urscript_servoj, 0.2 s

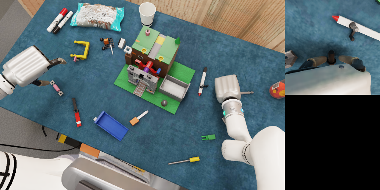R joints 61 -100 -27 -58 -36 60 -24, 482 -253 22, 10 -18 -98, 89 46 0, 27, tips -4 72 125, -2 123 132, -9 86 77, -27 86 72, -46 90 69. L joints 7 -61 -13 -100 118 71 21, 259 326 186, 34 -16 -93, 84 -39 37, 82, tips -3 48 136, -2 147 144, 10 86 85, 28 87 81, 46 93 78. Camera 132 -46 767, 28 11 -95, 39 -92 0
servoj([1.0688, -1.7524, -0.4732, -1.0080, -0.6332, 1.0529, -0.4164]) # right
rq_move(182) # right
set_thumb([-0.004, 0.072, 0.125]) # right
set_index([-0.002, 0.123, 0.132]) # right
set_middle([-0.009, 0.086, 0.077]) # right
set_ring([-0.027, 0.086, 0.072]) # right
set_little([-0.046, 0.090, 0.069]) # right
servoj([0.1232, -1.0695, -0.2258, -1.7431, 2.0530, 1.2375, 0.3616]) # left
rq_move(34) # left
set_thumb([-0.003, 0.048, 0.136]) # left
set_index([-0.002, 0.147, 0.144]) # left
set_middle([0.010, 0.086, 0.085]) # left
set_ring([0.028, 0.087, 0.081]) # left
set_little([0.046, 0.093, 0.078]) # left

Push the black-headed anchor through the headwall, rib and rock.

servoj([1.0515, -1.7808, -0.4789, -0.9518, -0.6427, 1.0314, -0.3984]) # right
rq_move(188) # right
set_thumb([-0.004, 0.073, 0.125]) # right
rq_move(16) # left
